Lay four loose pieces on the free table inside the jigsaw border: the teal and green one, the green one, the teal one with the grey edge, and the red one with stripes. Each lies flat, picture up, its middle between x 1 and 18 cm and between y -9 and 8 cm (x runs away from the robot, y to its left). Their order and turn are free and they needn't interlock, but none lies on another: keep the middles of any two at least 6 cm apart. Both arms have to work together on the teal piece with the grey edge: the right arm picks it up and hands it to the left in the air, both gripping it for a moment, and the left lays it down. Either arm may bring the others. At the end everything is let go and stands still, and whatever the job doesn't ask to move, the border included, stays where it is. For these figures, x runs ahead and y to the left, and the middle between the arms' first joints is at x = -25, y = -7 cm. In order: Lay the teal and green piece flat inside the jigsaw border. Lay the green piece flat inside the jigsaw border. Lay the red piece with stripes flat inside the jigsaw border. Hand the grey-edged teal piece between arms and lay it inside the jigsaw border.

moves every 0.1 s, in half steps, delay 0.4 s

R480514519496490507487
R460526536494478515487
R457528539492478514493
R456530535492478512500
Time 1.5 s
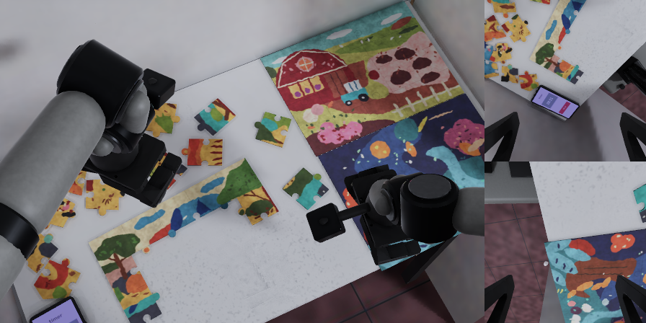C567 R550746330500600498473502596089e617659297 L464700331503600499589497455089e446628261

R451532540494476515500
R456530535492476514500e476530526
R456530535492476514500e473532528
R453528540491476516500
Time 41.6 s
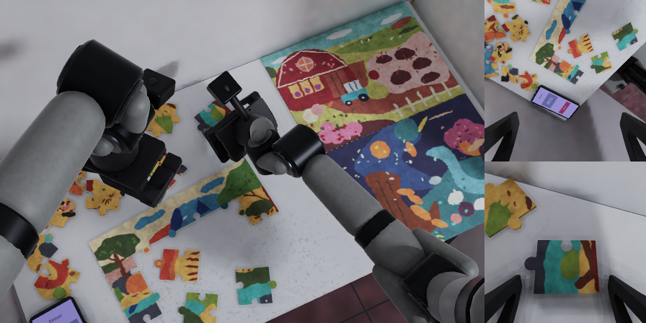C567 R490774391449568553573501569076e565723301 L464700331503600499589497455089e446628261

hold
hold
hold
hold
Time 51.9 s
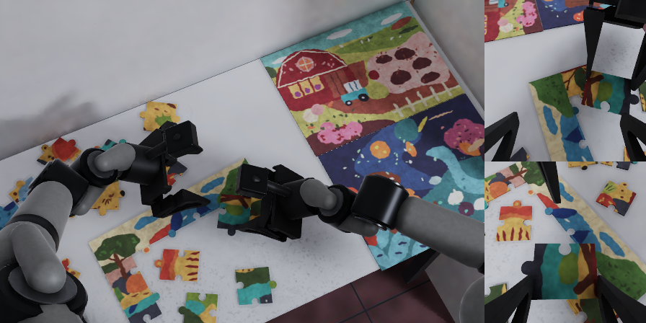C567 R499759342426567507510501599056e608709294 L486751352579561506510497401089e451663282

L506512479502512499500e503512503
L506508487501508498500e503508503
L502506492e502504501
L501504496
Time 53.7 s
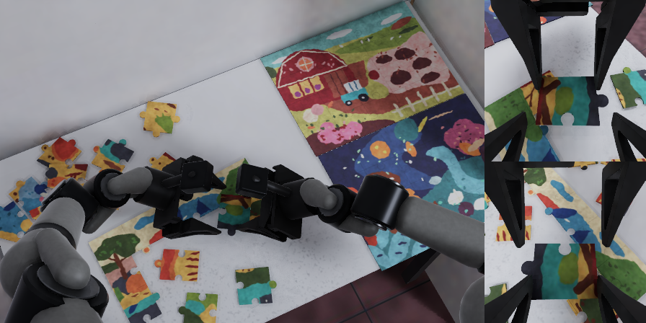C567 R499759342426567507510501599056e608709294 L492758343582557492490500400075e454671285

L500504500500500500495
L500504500500500500492
L500502500500500500492
L502500501500500500492
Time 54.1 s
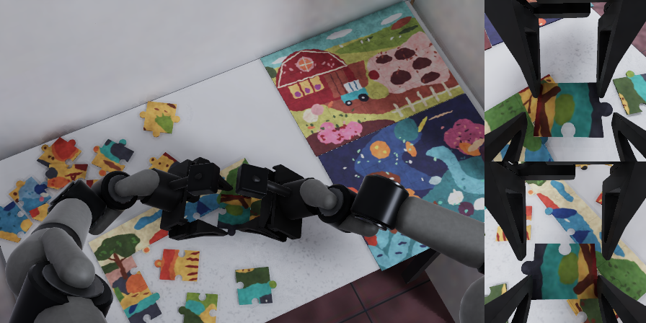C567 R499759342426567507510501599056e608709294 L494760343582557492490500401072e454672285

L502500501500500500492
L500500500500500500492
L502500501500502500494
L500500500500500500495
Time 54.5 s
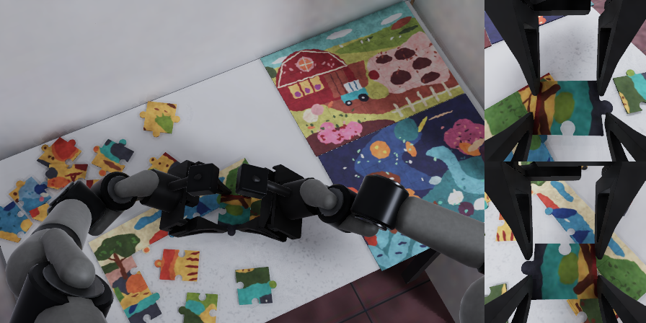C567 R499759342426567507510501599056e608709294 L494760342582557492490500400060e454673285

L500500500500500500495
L500500500500500500506
hold
hold
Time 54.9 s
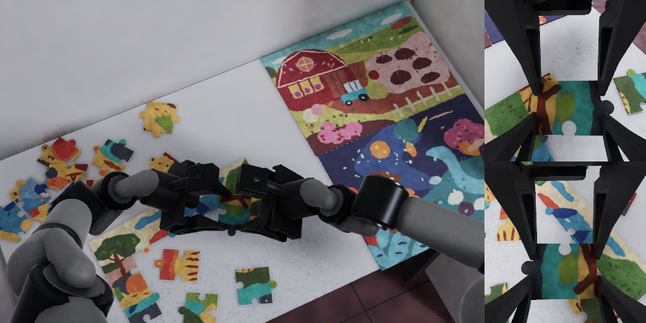C567 R499760342426567507510501599056e608709294 L494760343582557492490500401056e454673285

hold
R500500500500500500517
R500500500500500500517
R498498499500500500512
R500500500
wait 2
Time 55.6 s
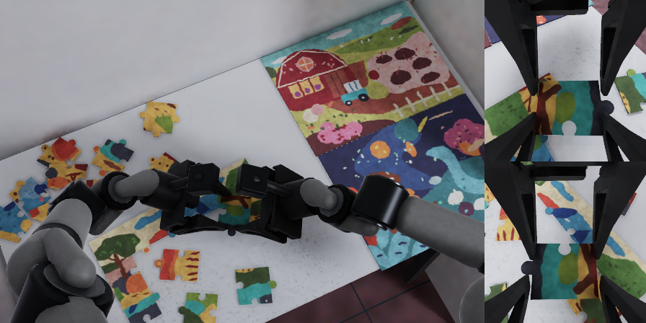C567 R499760342426567507510501599071e608709294 L494760343582557492490500401056e454673285

hold
R521494498
R543488496
R562482493 L493514490
R568486489 L489528480499500502500
R563490491 L488536476
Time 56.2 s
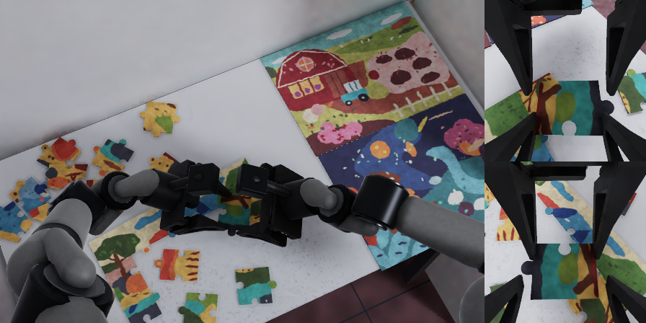C567 R501759342427568507510501599072e610707294 L494760343582557492490500401056e454673285

R542496493e529442500 L489526482
R529494492e520444504 L486522483501498502500
R528486498 L484524483
R529486507 L485526481499500504500
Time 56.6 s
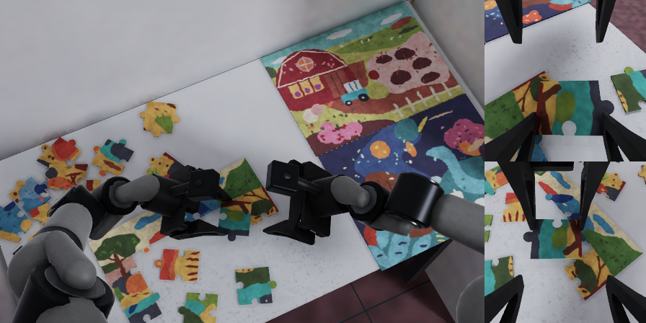C567 R513755342426567508510500599072e618698292 L494764340582557491489500401056e454674285

R520488502 L488524484
R516490501 L490518491e488510492
R510494501e503468505 L493512494e488506492
R502496501e500474508 L492512493
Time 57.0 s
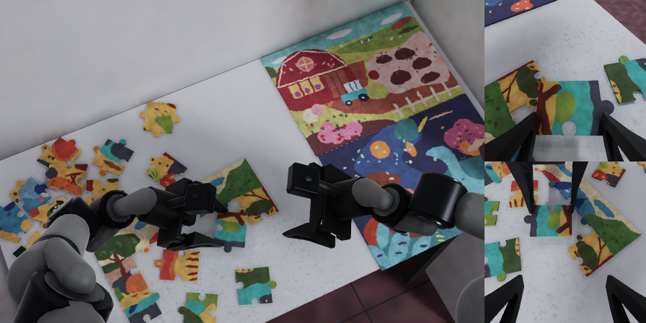C567 R519754340427568507510501599072e622689291 L492768337581558491489500401056e453677284

R502494507 L496514493
R503494511 L497516495
R501498502 L501516498
L500514500
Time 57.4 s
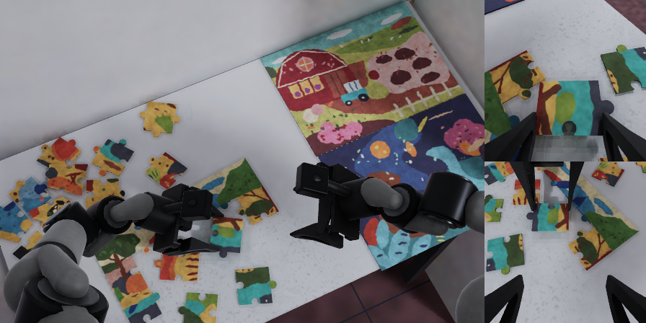C567 R520753339426568506510502600072e623685291 L490770336580559492489501401056e452679283

L504508499
Re496486505 L504504499502500501517
Re496486505 L502502501502500501517
R501496504 L500500500500500500511
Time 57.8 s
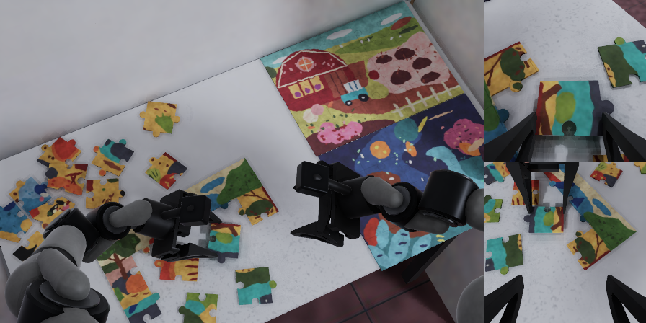C567 R521753340427567507510501599072e623683292 L490773335580559492490500401056e452680283

R499496504
R499502496
hold
hold
